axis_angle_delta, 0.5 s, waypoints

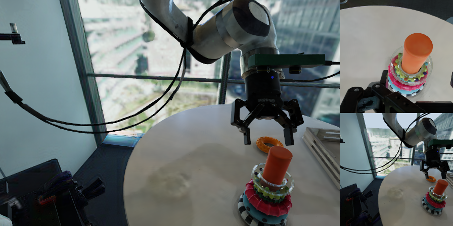R 577 -308 177, -44 -52 -74, -77 64 1, 88. Camera 204 -434 436, 54 70 -47, 79 -62 -1

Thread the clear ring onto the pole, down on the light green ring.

position: 0.0 -0.1 -0.2; rotation: -0.62 -0.11 -0.78 0.2
